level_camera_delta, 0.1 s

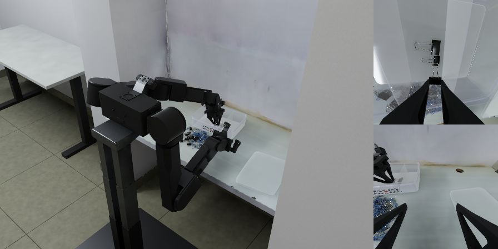R 228 1094 1461, 61 36 71, 76 -1 -65, 99. L 173 1159 1702, 18 98 -4, 83 -17 -54, 24. Camera 1214, 0 56 83, 100 0 0

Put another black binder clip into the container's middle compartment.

R500500500500500500499 L500506504501499501476
